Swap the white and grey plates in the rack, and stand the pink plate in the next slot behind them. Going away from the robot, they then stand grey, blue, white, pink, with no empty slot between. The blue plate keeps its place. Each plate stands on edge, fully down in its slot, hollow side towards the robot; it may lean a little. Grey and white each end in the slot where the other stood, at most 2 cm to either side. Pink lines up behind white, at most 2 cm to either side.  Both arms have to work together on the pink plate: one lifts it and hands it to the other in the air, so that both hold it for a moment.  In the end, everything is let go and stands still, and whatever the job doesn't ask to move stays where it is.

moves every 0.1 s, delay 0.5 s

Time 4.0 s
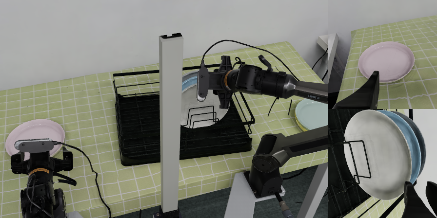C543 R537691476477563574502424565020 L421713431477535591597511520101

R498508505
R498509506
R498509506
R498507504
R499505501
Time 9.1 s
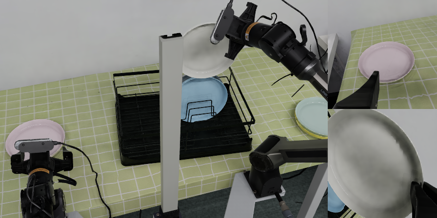C543 R541645481465536586537420548004 L421713431477535591597511520101

R490498527501499494497
R486501531499498493497
R486501536499499492497
R488501530499499493497
R488501532499499493497
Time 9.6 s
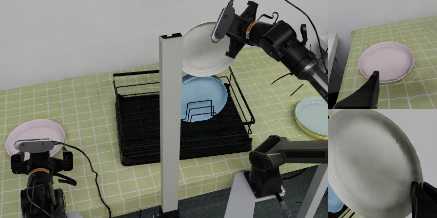C543 R541644484466535587536419547004 L421713431477535591597511520101

R487502536498499492497
R489500530499499493497
R486505531499499491497
R484511534499499489497
R487511527499500490497
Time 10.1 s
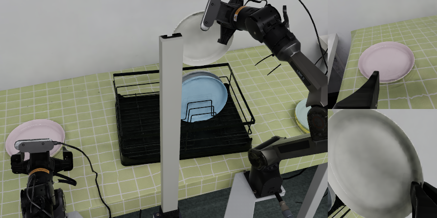C543 R536644497469540586527416548004 L421713431477535591597511520101

R488523515501500487497
R487533505502499484497
R489533502502499486497
R490536501501500486497
R490534500501500488497
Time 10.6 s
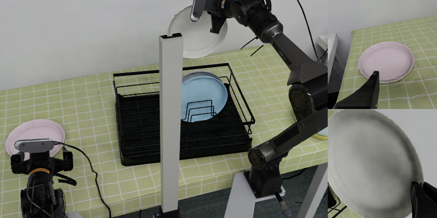C543 R532646510473544586517415549004 L421713431477535591597511520101

R491532500501500488497
R492527500501500490497
R494524500501500491497
R495521500500501493497
R496519500500501493497
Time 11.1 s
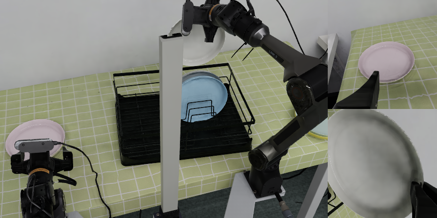C543 R528656511480545587501411546004 L421713431477535591597511520101

R497517500500501494497
R499517499500501494497
R499517499499501494497
R499517499499501493497
R500515500499501494497
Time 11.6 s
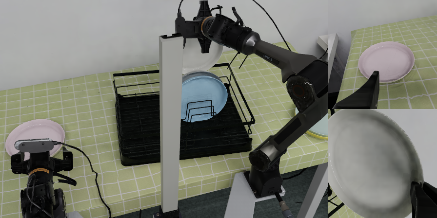C543 R525663510484545588493411544004 L421713431477535591597511520101

R502513500499502495497
R503510500499502496497
R503509500499502496497
R503509500499502496497
R504509500499502496497
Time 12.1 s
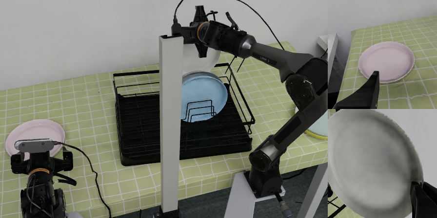C543 R524667510484544588489410543004 L421713431477535591597511520101

R504507500499501496497
R502504500
hold
hold
hold
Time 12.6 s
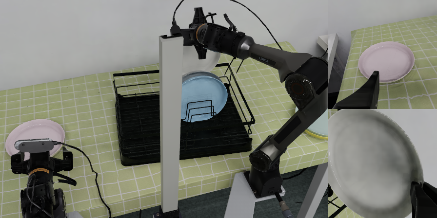C543 R524668510486545588488411543004 L421713431477535591597511520101

hold
hold
R500503501500500500508
R500506502
R500507502
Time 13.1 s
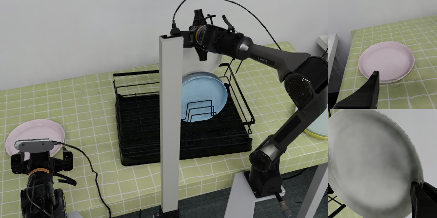C543 R524669510487546588487411544004 L421713431477535591597511520101

R499507501
R498507499
R498506499
R498506498
R498505497
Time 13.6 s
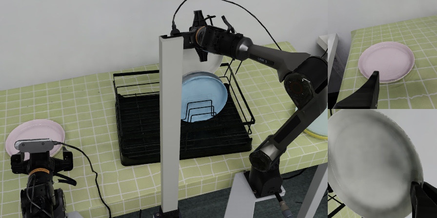C543 R525671510488546588485412544004 L421713431477535591597511520101

R498505497
R498505497
R498504497501499503500
R498503497501499503500
R498504497501500503500
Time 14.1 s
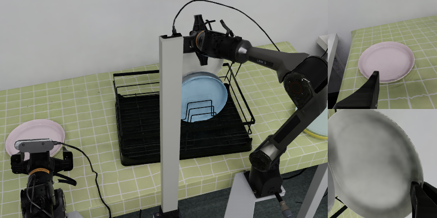C543 R525674510489546588484412545004 L421713431477535591597511520101

R499504496501500503500
R499503497501500503500
R500504497
R500505497500500503500
R499505497
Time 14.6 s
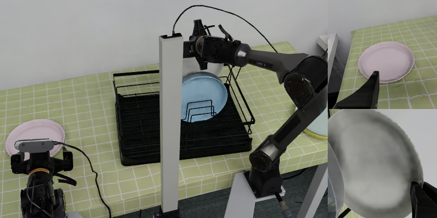C543 R525677509489546588484412544004 L421713431477535591597511520101

R499505497500500503500
R499506497
R499506498
R499507498
R499508498
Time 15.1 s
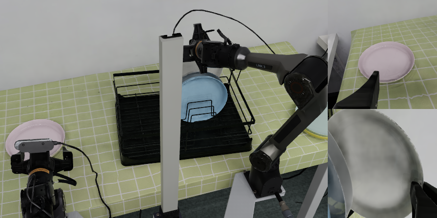C543 R525680508489545588484411544004 L421713431477535591597511520101

R499508499
R499508499
R499509499
R499509499
R499510499
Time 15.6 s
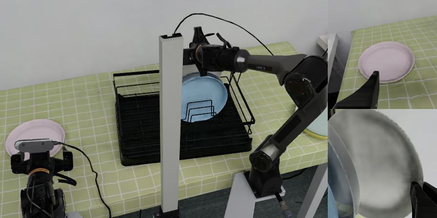C543 R525682508488545589485411543004 L421713431477535591597511520101

R499511499
R499510499
R499507499
R499505499
R499503499
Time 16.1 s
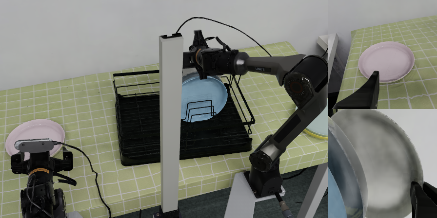C543 R525685508488544589485411543004 L421713431477535591597511520101

R499503499
R499503499
R499503499
R500502499
hold
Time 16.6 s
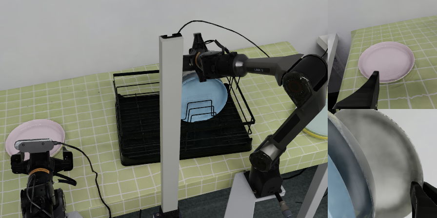C543 R525687508487544589485411542004 L421713431477535591597511520101

hold
R500508499496500500500
R500514499493500499500
R500517500488500498500
R500516501485500497500
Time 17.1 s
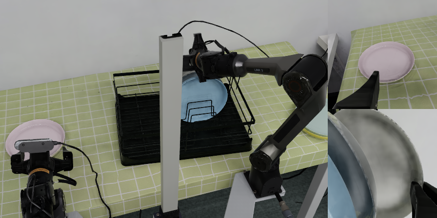C543 R525687508487544589486411543004 L421713431477535591597511520101

R501510502488500498500
R501510501487500498500
R501511501486500497508
R501509501488500497500
R502510500489500497500
R503509501490500497500
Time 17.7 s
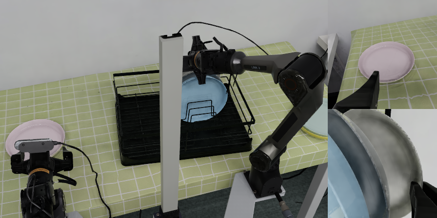C543 R524692507488556582484418554005 L421713431477535591597511520101

R504509502489501497500
R504508501491501497500
R504506500494501497500
R504505498496501498500
R505505498497501498500
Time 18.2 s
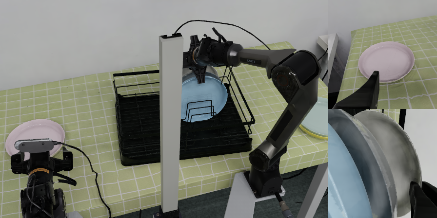C543 R524695508489568573483427566006 L421713431477535591597511520101

R504505498497501498500
R504505499497501498500
R504504499497501498500
R504504499
R504504499
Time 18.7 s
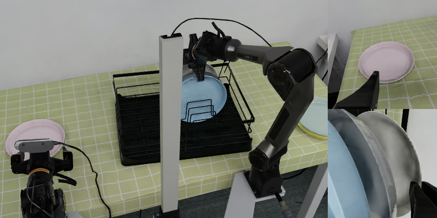C543 R523696508489572569482430569006 L421713431477535591597511520101

R504504499
R503504499
R503503499
R503503499
R503503499
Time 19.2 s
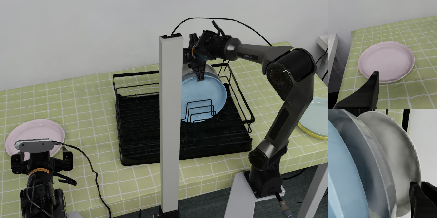C543 R523696508489573568482431571007 L421713431477535591597511520101

R503503499
R503503499
R502503499
R502503499
R502503499
R502502500500500499514
R502501500500500499506
R500499500
R497496500
R498490494
R498484488
R498476476499499501500
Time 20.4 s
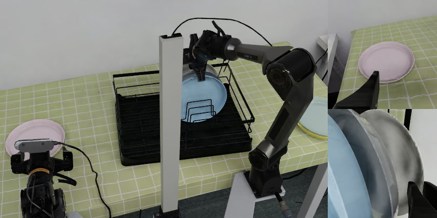C543 R525697508491574567482433572016 L421713431477535591597511520101

R495467468499498502500
R492468467498498502506
R489470474500497504506
R488473481501497505500
R488476486502497505500
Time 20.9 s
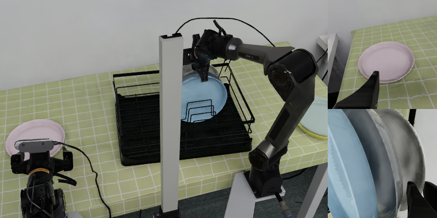C543 R528696504496576565481436574013 L421713431477535591597511520101

R487479488502497505500
R487480491502497506500
R488481493503497506500
R487481494503497507500
R487481494503497507500
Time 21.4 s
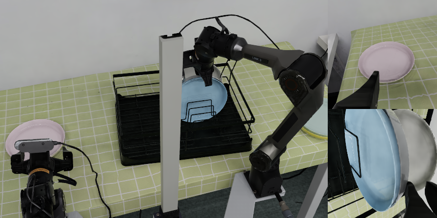C543 R529692492502582557479445581018 L421713431477535591597511520101

R487481495503497507500
R486480499505497507500
R486479503507496508500
R486480505507496509500
R486480506507497509500
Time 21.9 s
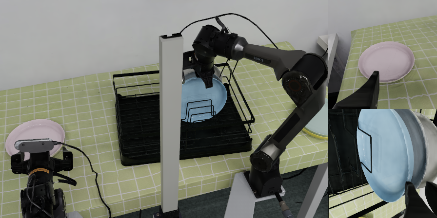C543 R530692487505585552478450584018 L421713431477535591597511520101

R486480506507496509500
R485480506507496509500
R487483505507497507500
R490489504505498505500
R495494503503499503500
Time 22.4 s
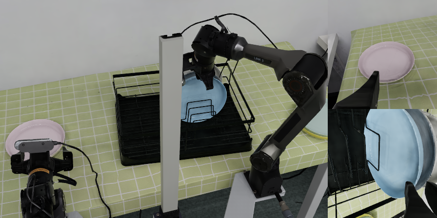C543 R530692485506586550477452585018 L421713431477535591597511520101

R499497502
R500498501
R501500501
hold
hold
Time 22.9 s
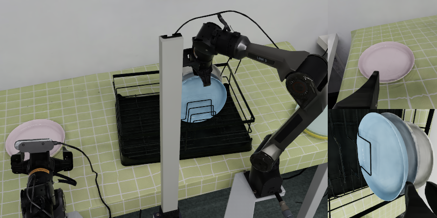C543 R526687486498583555478446581018 L421713431477535591597511520101

hold
R500508506499500499500
R499514511
R500515511
R500518511497499498500
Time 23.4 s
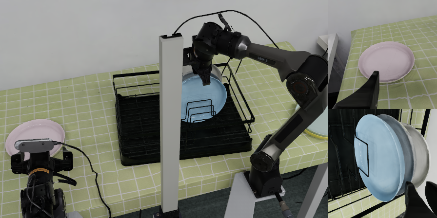C543 R526687487497583556479445581018 L421713431477535591597511520101

R501518510497499498500
R501517509497499498500
R500517507497499498500
R500514504497500498500
R501514504497500498500
R501513505497500498500
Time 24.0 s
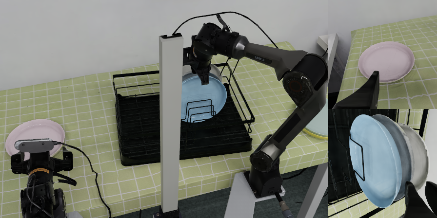C543 R526689491496582557480444580018 L421713431477535591597511520101

R501514506497500499500
R500513505497500499500
R501511502497500499500
R501510501497500498500
R501509500497500498500
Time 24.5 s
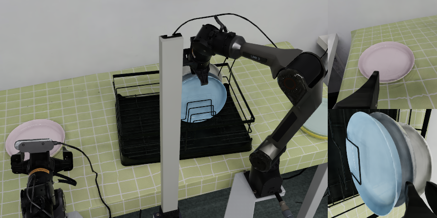C543 R526692494497583556479444580018 L421713431477535591597511520101

R501508500
R501507500
R501507500
R501505499
R501503499
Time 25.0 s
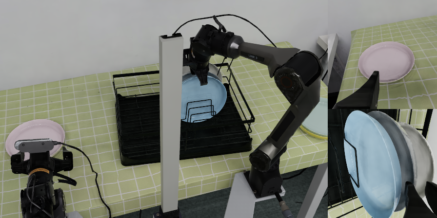C543 R525694495497583556479445581018 L421713431477535591597511520101

R501502499
R501502499
hold
hold
hold
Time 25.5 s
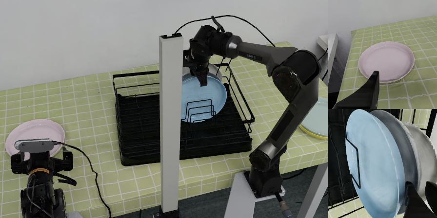C543 R525695495497584554478447582018 L421713431477535591597511520101

R501501499
R501501498500500500494
R501501498500500500494
R500501498500500501484
R501500498500500500487
R502501498500500500490
R502501498500500499491
R502501498500500499491
R502497497507499500491
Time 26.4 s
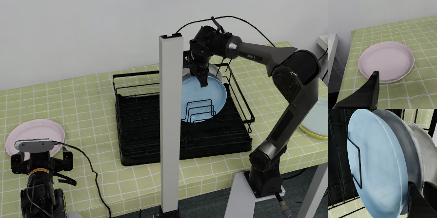C543 R525696495497584554478447582011 L421713431477535591597511520101

R502493497515498502491
R502491498521498503491
R500488501524498503491
R499485502525498504492
R497482503526497505492
R495479503526497507493
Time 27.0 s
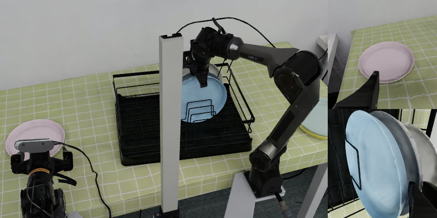C543 R526695494496581559479442579010 L421713431477535591597511520101

R493476504526496508494
R493463504519497508495
R493451504512498506495
R494441505507498504496
R495437505505499503496
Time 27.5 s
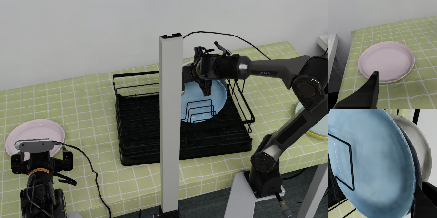C543 R528694494494559580478421557006 L421713431477535591597511520101

R498435508503499507497
R501434511501500511497
R508432513500501518497
R512429513499501522497
R513427511499500526497
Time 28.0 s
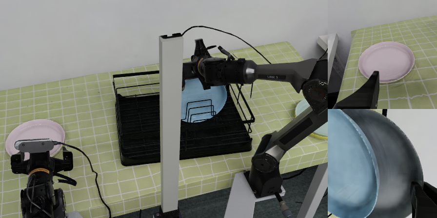C543 R526680496489546588480412543004 L421713431477535591597511520101

R512425509500499527497
R506444505502498520497
R501463501504497512497
R498478500504498506497
R498482500505499505497
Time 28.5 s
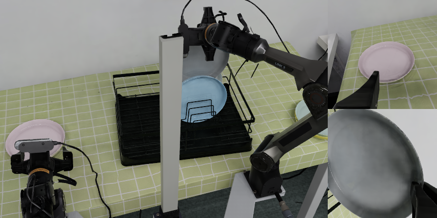C543 R530657501484547587499412548004 L421713431477535591597511520101

R498481501505499505497
R499481501505499505497
R499483500505500504497
R499488500503500503497
R499494500
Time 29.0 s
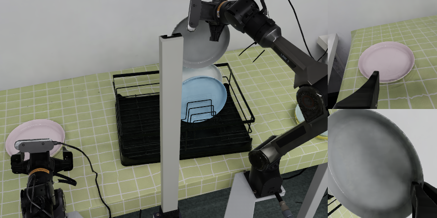C543 R531648502477547585510414550004 L421713431477535591597511520101

R499497500
hold
hold
hold
R507502487499500506497
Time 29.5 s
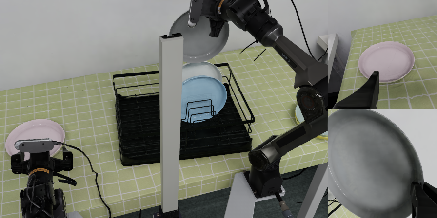C543 R531643502475543587514413547004 L421713431477535591597511520101

R513505473498501512497
R512506475497501512497
R513508472496501514497
R513510469495501516497
R510510475495500513497
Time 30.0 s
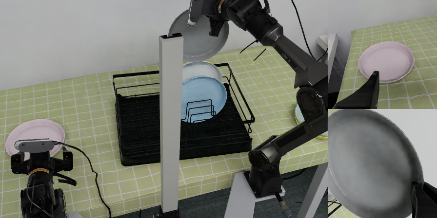C543 R532643502475542587515413547004 L421713431477535591597511520101

R511513474495501512497
R512517471495501512497
R509516477496501510497
R503526485498501500497
R497537491499501491497
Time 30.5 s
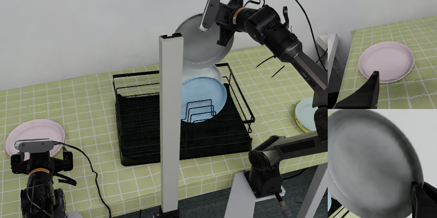C543 R538643489468538587533419548004 L421713431477535591597511520101

R498536497499502490497
R500535502501503488497
R499531503501503488497
R497531502501502488497
R499526503501502490497
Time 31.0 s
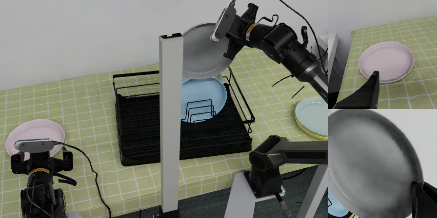C543 R539650479463537585538422550004 L421713431477535591597511520101

R499524505500502490497
R499521506500502491497
R498519506500502492497
R497517506500501493497
R497516506500501493497
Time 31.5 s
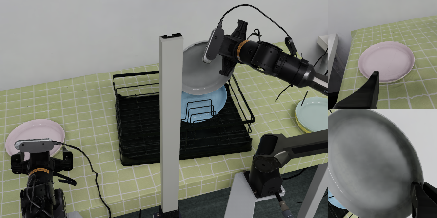C543 R538659479467538586530417548004 L421713431477535591597511520101

R497515506500501493497
R499515506500502493497
R500514506500502494497
R501511505499502495497
R502509504499502496497
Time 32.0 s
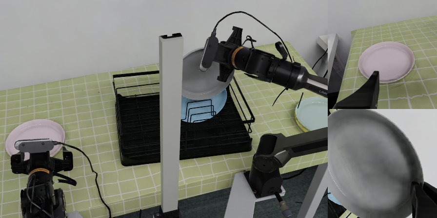C543 R537664481470539587525415547004 L421713431477535591597511520101

R502508503499502496497
R502508503499502496497
R502508502499502496497
R503507502499501497497
R503505502
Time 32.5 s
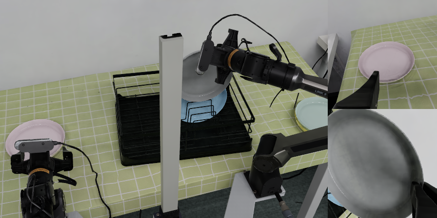C543 R536666482471540587522414546004 L421713431477535591597511520101

R502503501
hold
hold
hold
R499502502500500500507
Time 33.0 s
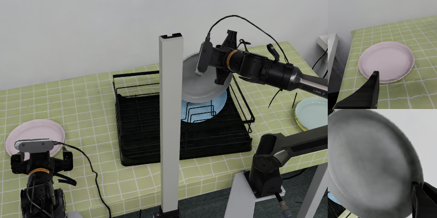C543 R536668483474541587521414547004 L421713431477535591597511520101

R498504504
R498504505
R499505503
R500506502
R500506501
R500506500
R501505498
R501504498
